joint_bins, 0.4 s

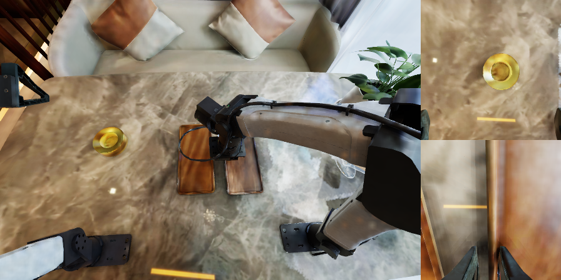R joints 45 111 74 -53 0 45, 245 -66 19, 0 0 -100, 0 -100 0, 18. L joints 13 78 98 -84 6 10, 279 352 291, 44 -2 -90, 0 -100 2, 98. Camera 53 5 544, 44 -5 -90, -5 -100 3

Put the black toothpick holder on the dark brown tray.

127 117 150 95 131 127 55 128 128 128 128 128 128 255
